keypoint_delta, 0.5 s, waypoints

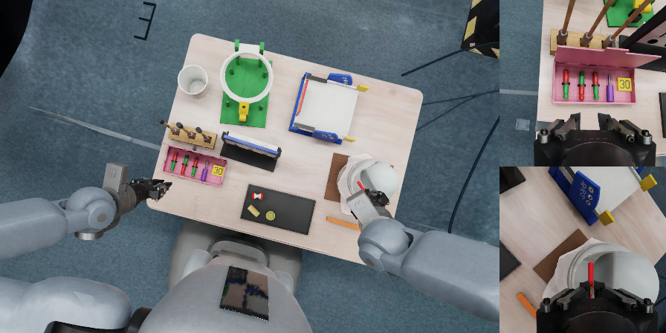R 316 959 -25, 18 93 33, 78 -34 53, 6. L -244 1010 -1, 31 93 19, 93 -26 -25, 26. Camera 1138, 0 100 5, 100 0 0

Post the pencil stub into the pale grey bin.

R505513502502498504492503498 L500500500505500498496502501
